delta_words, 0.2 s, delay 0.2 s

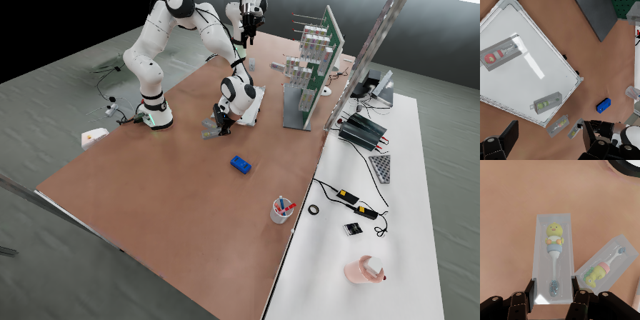R -77 807 821, -45 88 14, -26 -28 92, 46. L 83 544 1344, 4 77 -64, 47 -58 -66, 77. Camera 876, 4 80 60, 100 -6 0

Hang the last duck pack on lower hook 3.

R right 18 up 24 away 42 tipaway 5 ccw 22 tipright 2 close 41 L up 2 away 3 tipaway 0 open 1
